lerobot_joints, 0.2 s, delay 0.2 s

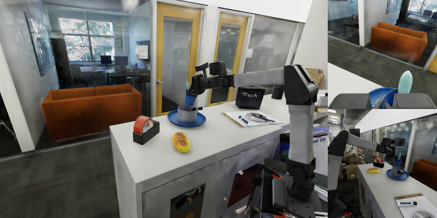R joints -22 105 90 0 -12 -11, 533 -186 194, 95 -16 -26, -13 -98 13, 5. Camera 197 624 434, 49 -79 -37, -85 -53 2
{"j1.pos": -22.2, "j2.pos": 105.1, "j3.pos": 89.7, "j4.pos": 0.3, "j5.pos": -12.4, "j6.pos": -10.9, "grip.pos": 7}

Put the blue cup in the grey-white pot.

{"j1.pos": -22.5, "j2.pos": 109.8, "j3.pos": 96.2, "j4.pos": -2.6, "j5.pos": -15.5, "j6.pos": -12.8, "grip.pos": 0}
